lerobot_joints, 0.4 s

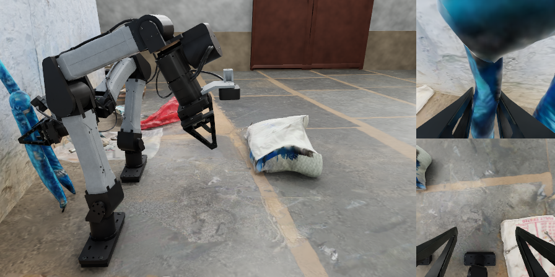R joints -13 78 100 -85 -6 -11, 279 -258 317, 45 0 -89, -1 -100 -1, 98. L joints -109 69 39 11 52 19, -234 -62 243, -93 -29 -21, -28 96 -6, 37. Camera 256 -922 554, 2 94 -35, 100 -3 0
{"right_j1.pos": -12.6, "right_j2.pos": 78.4, "right_j3.pos": 99.8, "right_j4.pos": -84.9, "right_j5.pos": -6.0, "right_j6.pos": -11.2, "right_grip.pos": 100, "left_j1.pos": -108.5, "left_j2.pos": 69.1, "left_j3.pos": 38.9, "left_j4.pos": 10.8, "left_j5.pos": 52.3, "left_j6.pos": 19.3, "left_grip.pos": 38}

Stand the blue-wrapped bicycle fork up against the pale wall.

{"right_j1.pos": -12.6, "right_j2.pos": 78.4, "right_j3.pos": 99.8, "right_j4.pos": -84.9, "right_j5.pos": -6.0, "right_j6.pos": -11.2, "right_grip.pos": 100, "left_j1.pos": -111.0, "left_j2.pos": 70.2, "left_j3.pos": 40.4, "left_j4.pos": 8.0, "left_j5.pos": 46.6, "left_j6.pos": 21.5, "left_grip.pos": 0}
